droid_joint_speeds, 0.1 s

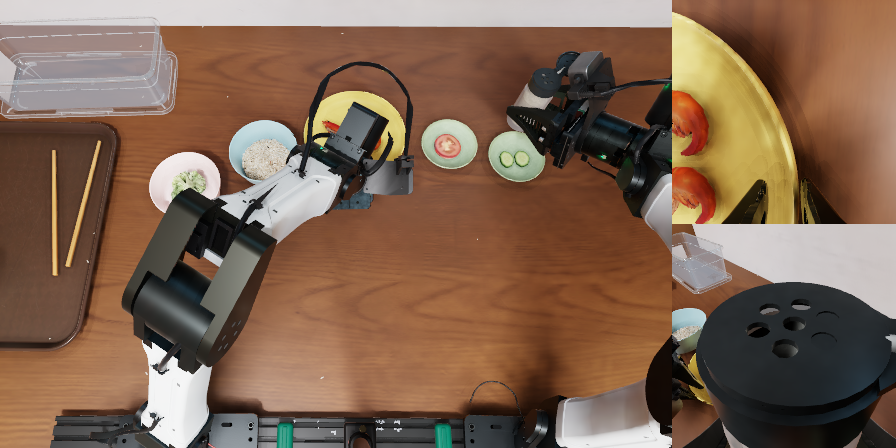R joints -14 99 62 3 -62 -26, 444 -223 214, 62 73 -28, 75 -66 -7, 37. L joints -32 121 78 -21 -1 59, 418 -1 29, 41 -22 -88, -91 -3 -41, 16. Camera 61 35 790, 34 0 -94, 1 -100 0

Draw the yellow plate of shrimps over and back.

[-0.01, 0.01, -0.03, 0.08, -0.03, 0.01, 1.00, 0.00, -0.14, 0.14, -0.28, -0.02, -0.02, 0.60]
